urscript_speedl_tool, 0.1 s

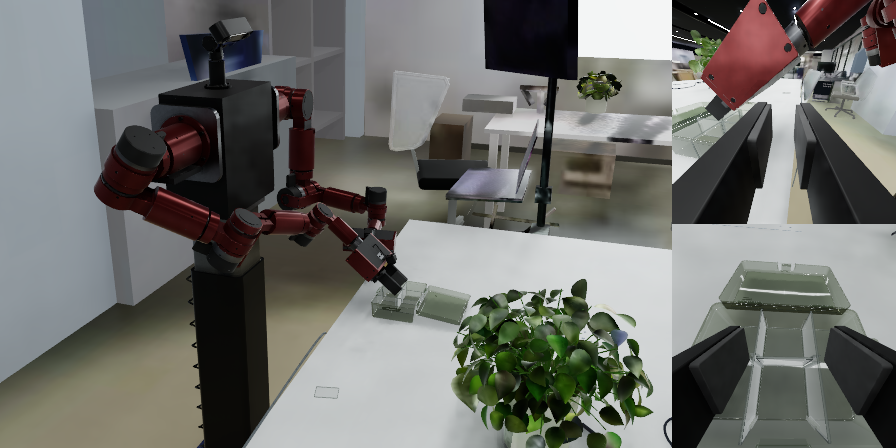R 164 797 1718, 72 63 -27, -31 -6 -95, 56. L 83 770 1860, -16 0 -99, -99 -2 16, 16. Camera 866, 0 34 94, 100 0 0

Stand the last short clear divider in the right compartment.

speedl(in_tool([0.024, 0.081, -0.056, -0.01, -0.19, 0.16]), a=5) # right
rq_move(41) # right
speedl(in_tool([0.000, 0.000, 0.000, 0.00, 0.00, 0.00]), a=5) # left
rq_move(204) # left
